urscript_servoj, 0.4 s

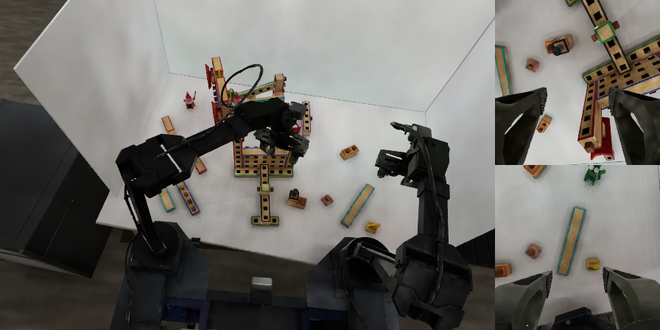R joints -20 -33 42 1 68 -2, 217 -358 254, 19 -6 -98, -33 -94 0, 55. L joints -49 9 2 -8 73 -19, 262 -47 253, -2 -16 -99, 47 87 -15, 62. Camera -197 31 996, 50 3 -87, 7 -100 1
servoj([-0.3563, -0.5765, 0.7365, 0.0228, 1.1934, -0.0277]) # right
rq_move(50) # right
servoj([-0.8490, 0.1496, 0.0302, -0.1359, 1.2717, -0.3390]) # left
rq_move(23) # left

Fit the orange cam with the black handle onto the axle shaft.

rq_move(46) # right
servoj([-0.8970, 0.2470, -0.0591, -0.0862, 1.3044, -0.1846]) # left
rq_move(22) # left
